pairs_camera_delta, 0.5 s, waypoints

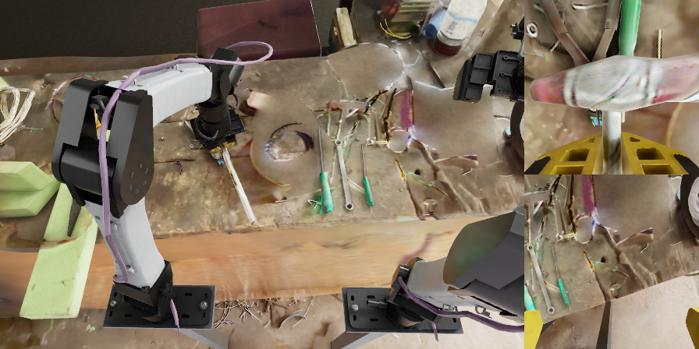R 366 -115 528, 16 9 98, 96 21 -18, 94. L -95 -70 800, -1 39 92, 93 -34 15, 11. Camera 710, -4 -51 -86

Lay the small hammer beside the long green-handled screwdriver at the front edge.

R: position x=+0 y=+0 z=+0 rotation rx=+0.0 ry=+0.0 rz=-0.1 grip=+1 | L: position x=+135 y=-34 z=+34 rotation rx=-0.4 ry=+6.3 rz=+15.0 grip=-11
